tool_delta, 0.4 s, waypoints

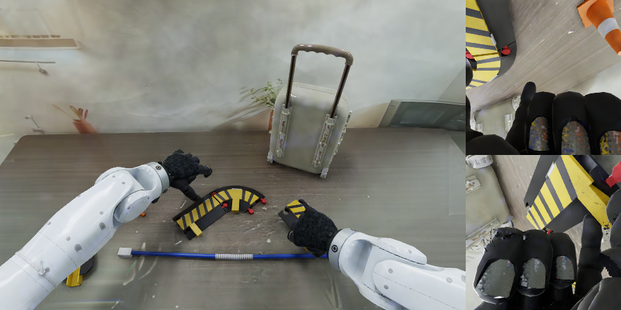R 169 641 281, 1 100 -3, 52 -2 -86, 13, tips 16 -150 194, 13 -164 185, 3 -134 103, 12 -132 88, 23 -131 82. L -120 623 449, 25 97 -6, 26 -1 97, 63, tips -56 123 191, -48 197 187, -32 128 99, -19 132 92, -5 139 85. Camera 700, -2 74 67, 100 2 0

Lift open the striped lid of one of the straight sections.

R470458495501501488487t500500500 L500500500500500500502t500500500i501499500
